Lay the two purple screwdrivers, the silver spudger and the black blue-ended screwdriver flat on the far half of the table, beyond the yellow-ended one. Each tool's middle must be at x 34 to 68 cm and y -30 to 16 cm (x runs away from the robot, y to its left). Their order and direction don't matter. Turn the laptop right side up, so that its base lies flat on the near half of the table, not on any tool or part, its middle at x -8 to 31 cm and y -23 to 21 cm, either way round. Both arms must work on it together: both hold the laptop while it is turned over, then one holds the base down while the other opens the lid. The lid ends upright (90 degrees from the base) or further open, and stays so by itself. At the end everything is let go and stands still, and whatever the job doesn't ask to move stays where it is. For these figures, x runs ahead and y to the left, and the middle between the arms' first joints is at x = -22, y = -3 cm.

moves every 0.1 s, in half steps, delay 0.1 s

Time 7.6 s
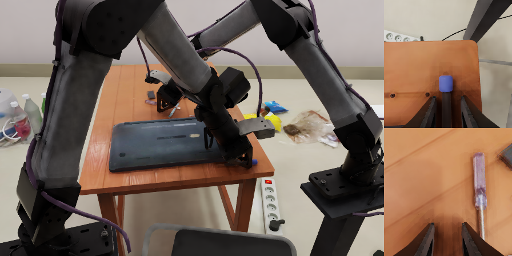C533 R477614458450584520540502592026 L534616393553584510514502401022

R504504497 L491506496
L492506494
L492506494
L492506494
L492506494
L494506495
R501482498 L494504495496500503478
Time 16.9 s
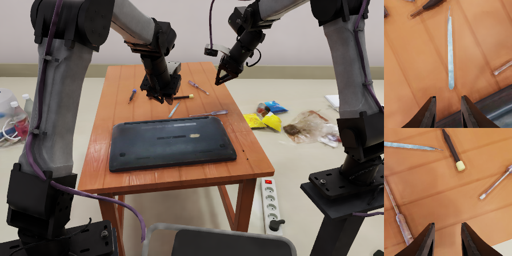C533 R523596471447585508514499599025 L481603448510589544596502472023

R530484397490440502500 L506440512515500496500
R523484416490456502500 L504440515515500496500
R518484431489466504500 L503440517515500496500
R513484446489480504500 L504440515515500496500
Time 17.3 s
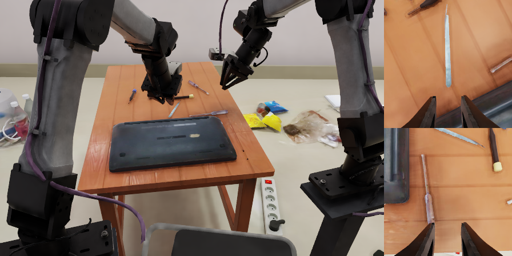C533 R526596462448585494487499599025 L481603447510589544596503472023

R510484456489488504500 L504438515515500496500
R509484462489494504500 L504444515515500496500
R508484466489496504500 L503458512511500496500
R508484466489496504500 L502480510505500498500
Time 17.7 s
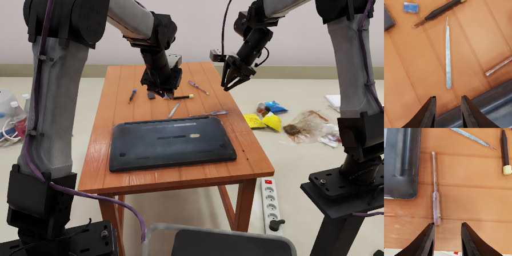C533 R527596461448585491481498598025 L481597448511587549596503473023

R508484466489498504500 L501496507
R505486471491498505500 L503502504
R502490481494500504500 L502504501
R500498491 L500508500
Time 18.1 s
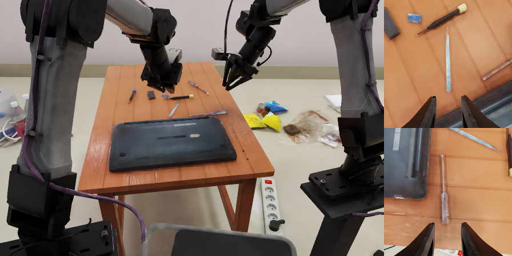C533 R528594457447584488480501598025 L482595450512585551596503473023

R500502496 L500508500
L501508498
L501510498
L499512497
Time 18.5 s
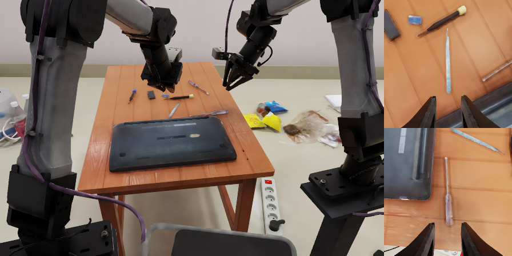C533 R528593456446583487479502598025 L482594450512585551596503473023

L499512497
L499512497
L499512497
L499512497
L500510496
L499506497
L501502498
